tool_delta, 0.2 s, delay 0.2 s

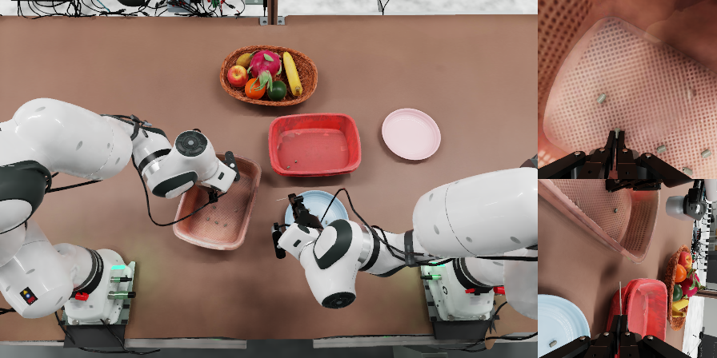R 66 914 280, -22 58 79, -16 -82 55, 4. L -184 1030 341, -1 100 0, 28 0 -96, 5. Camera 1049, 0 94 35, 100 0 0

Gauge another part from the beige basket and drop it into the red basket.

R500500500500500500496 L509507416486500500495
